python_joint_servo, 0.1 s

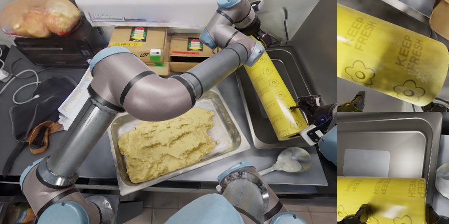R joints 33 -120 139 -116 -72 204, 339 -417 187, 32 7 -94, -93 -17 -33, 88. L joints 46 -31 44 -142 -113 7, 724 -368 190, 15 -69 -71, 87 43 -23, 87. Camera 81 2 769, 43 4 -90, 4 -100 -3
right.servo_j([0.579, -2.093, 2.419, -2.031, -1.262, 3.568])
right.gripper.move(0.088)
left.servo_j([0.805, -0.549, 0.768, -2.472, -1.971, 0.123])
left.gripper.move(0.087)

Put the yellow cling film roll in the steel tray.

right.servo_j([0.633, -2.062, 2.434, -2.120, -1.275, 3.672])
right.gripper.move(0.087)
left.servo_j([0.803, -0.457, 0.606, -2.377, -2.014, 0.171])
left.gripper.move(0.086)
